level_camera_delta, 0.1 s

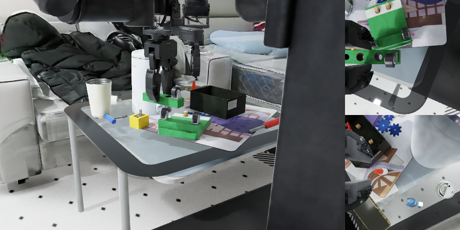R 90 269 1264, 0 100 0, -4 0 100, 37. L -32 258 895, 0 100 -1, -60 -1 -80, 30. Camera 387, 0 33 94, 100 0 0

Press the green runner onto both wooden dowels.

R500500500500500500501 L515486523502496499470
